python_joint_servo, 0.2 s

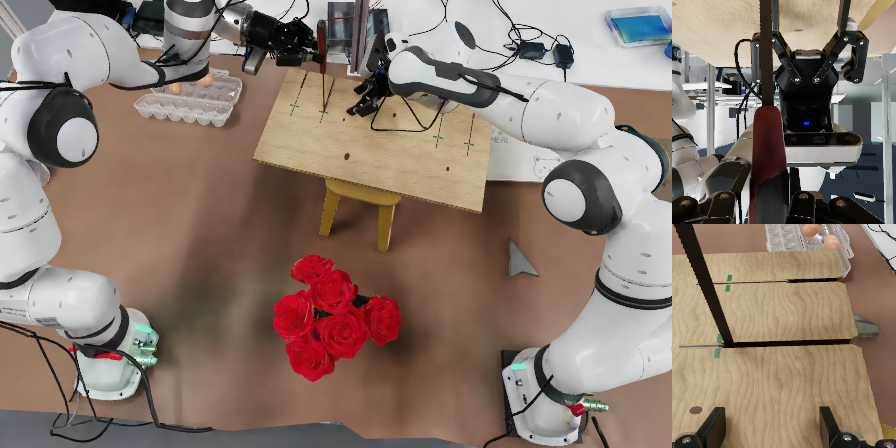R joints 20 34 18 -89 33 146 -71, 620 -6 257, 11 63 -77, 98 -18 0, 71. L joints -2 27 -21 -90 -75 106 -67, 597 78 432, -18 -97 -19, 98 -18 0, 30. Camera -206 -18 1196, 44 3 -90, 9 -100 2
right.servo_j([0.350, 0.589, 0.313, -1.559, 0.574, 2.543, -1.234])
right.gripper.move(0.071)
left.servo_j([-0.037, 0.471, -0.361, -1.572, -1.313, 1.859, -1.172])
left.gripper.move(0.030)

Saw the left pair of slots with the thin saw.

right.servo_j([0.343, 0.618, 0.324, -1.550, 0.587, 2.557, -1.263])
right.gripper.move(0.070)
left.servo_j([-0.042, 0.547, -0.362, -1.565, -1.335, 1.876, -1.156])
left.gripper.move(0.000)
